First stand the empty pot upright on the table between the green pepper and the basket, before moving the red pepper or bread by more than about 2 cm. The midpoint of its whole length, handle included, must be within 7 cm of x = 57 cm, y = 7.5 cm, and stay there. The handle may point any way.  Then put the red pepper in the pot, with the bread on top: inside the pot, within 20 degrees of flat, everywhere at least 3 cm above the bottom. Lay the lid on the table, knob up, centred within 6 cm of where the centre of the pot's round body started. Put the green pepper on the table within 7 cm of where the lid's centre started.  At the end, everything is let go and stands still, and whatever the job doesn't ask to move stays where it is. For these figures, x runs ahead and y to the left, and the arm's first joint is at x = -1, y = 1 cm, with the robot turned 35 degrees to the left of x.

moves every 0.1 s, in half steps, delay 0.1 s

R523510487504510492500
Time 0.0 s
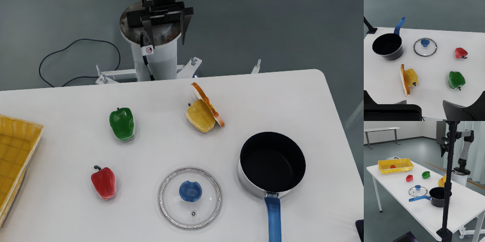C561 R490685414514564424402501483074

R546520475509522482500
R563530461512532475500
R566540454516540473500
R558542454517546472500
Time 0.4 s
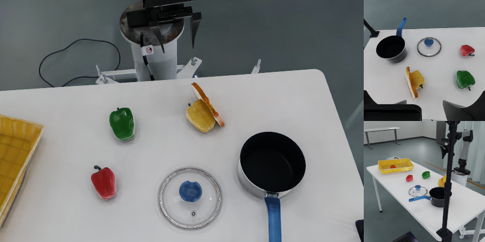C561 R499687411515566426401510489074

R558538454516548470500
R558534454513548470495
R560534453513548470495
R561536455514548471500
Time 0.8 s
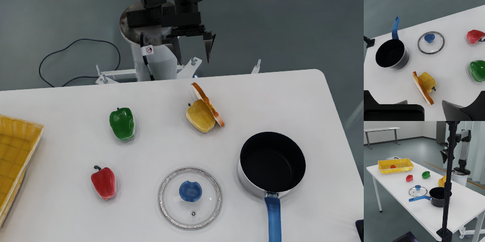C561 R510693405511570430403523509069

R561538455516548470500
R561542457517548472500
R558546461519548471500
R559550466523546473500
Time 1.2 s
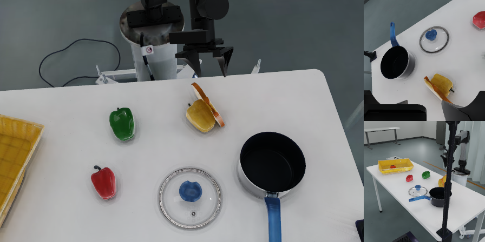C561 R522696397508573432412537529069

R558552469523546473500
R558554469524546475495
R558556471524546475495
R556558472526546473500
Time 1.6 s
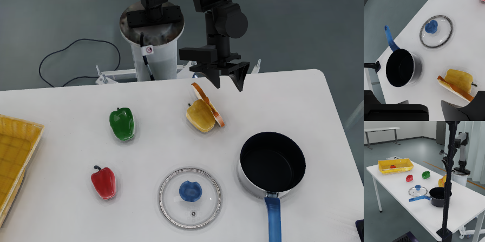C561 R534700389507576436426547548064

R556560472527546475500
R556560472527544475500
R559560473527544475500
R558560479527542475500
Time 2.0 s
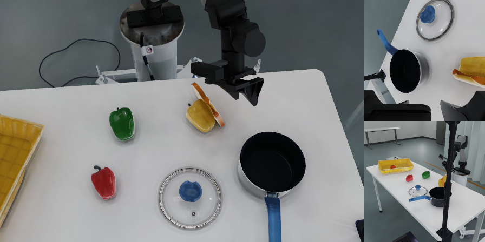C561 R546704382507580440444553564063

R551560483526538478500
R544558490526534481500
R524550501523524487500
R518548502521520491494
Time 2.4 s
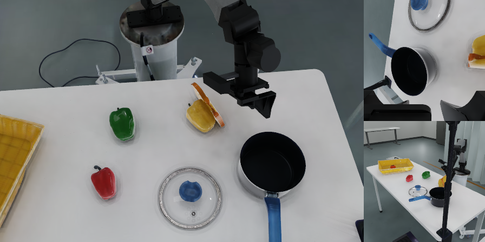C561 R555708376508583444463554576063

R517546503519518492494
R519546499519516492500
R518548502518514495500
R514550507519512497500
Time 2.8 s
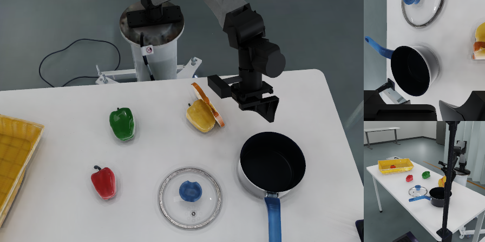C561 R559709373509584446473554580058

R513548508518512498500
R511548509518510498500
R512548507516510499500
R507546507516508499500
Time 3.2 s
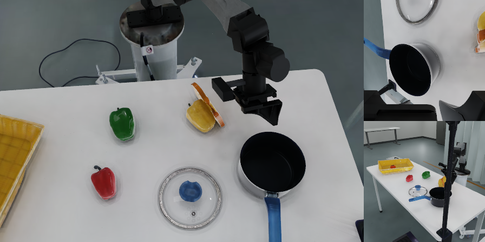C561 R561710372510585448479553582058

R502546511516506502500
R499544513514504503500
R497542514513502506500
R497540514512502504500
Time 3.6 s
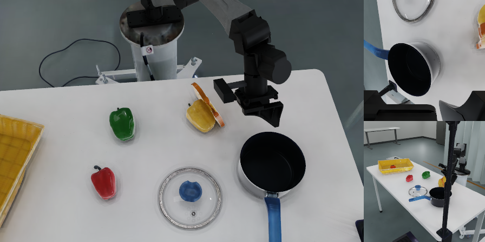C561 R562711372510585449483552584058

R497540514512500507500
R498538511511500505500
R498532511508500504500
R499516506
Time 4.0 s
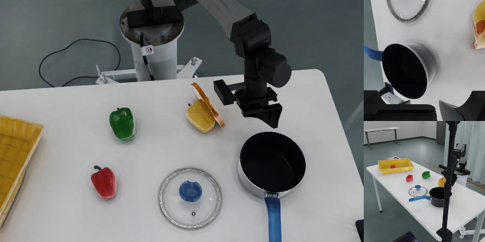C561 R562715373508588452482548586058

hold
hold
hold
hold
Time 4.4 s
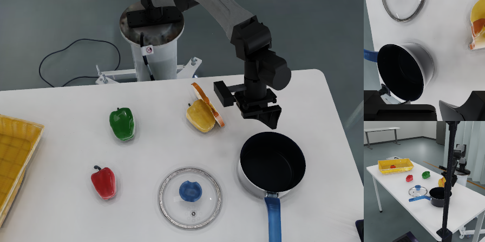C561 R562716373508588454482547586058

R499494498
R501492497
R501490497
R501490497
R501490497
R501490497
R501490497
R501490497
R501492497
R501492497
R502492499
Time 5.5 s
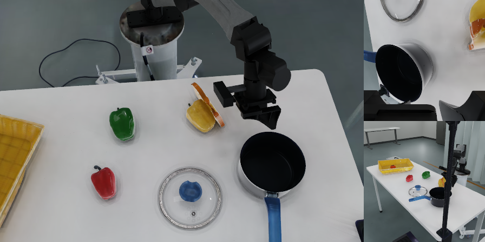C561 R562717373508589454482547587058

R500492500
R500494500
R498494501
R500492500
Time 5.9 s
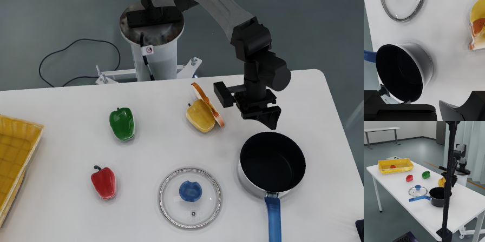C561 R562717373508588454482547587058

R500492500
R502512492502500499500
R502532484503500501500
R506548479
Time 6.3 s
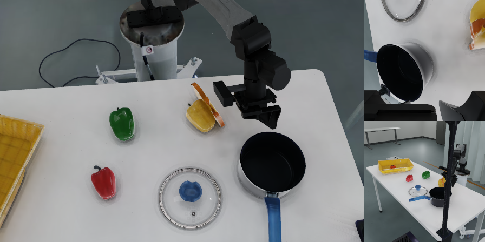C561 R562716373508588454482547586058

R511568473
R509588470507498503500
R506596472509498503500
R501588476508498504500
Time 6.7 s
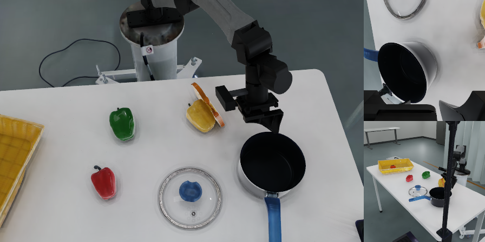C561 R564719370509587452482548586058

R498570479507500503500
R500556478
R501550480
R499556484
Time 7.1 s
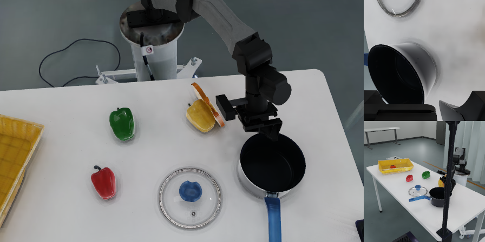C561 R565725368509588453482548586058

R498562487505498504500
R497566485505500504500
R496560486505500504500
R495554489507500503500
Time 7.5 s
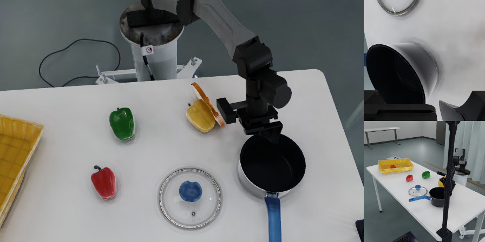C561 R565727367509588453482548586058

R495546489505500504500
R493544493505500504500
R492548498508498504500
R489552502509498506500
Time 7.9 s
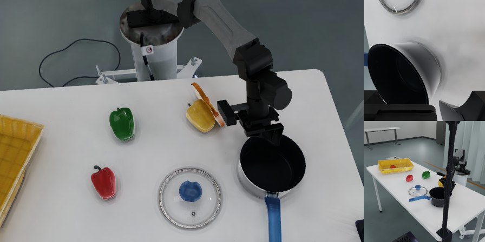C561 R566727366510587452483549585058

R491550501509500506500
R494536502507500503500
R497514502
R499492503
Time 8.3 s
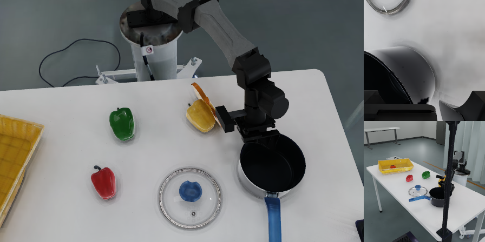C561 R564735365508589455481545587058

R501488502
R501488502
R500488500
R500488500
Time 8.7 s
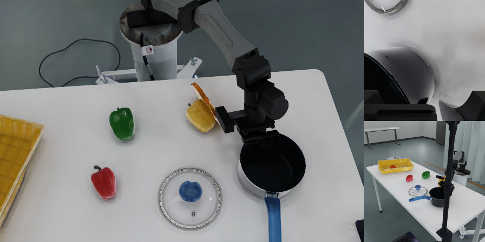C561 R564735366507590456481545588058

R502484499
R502482499
R502482499
R504480495
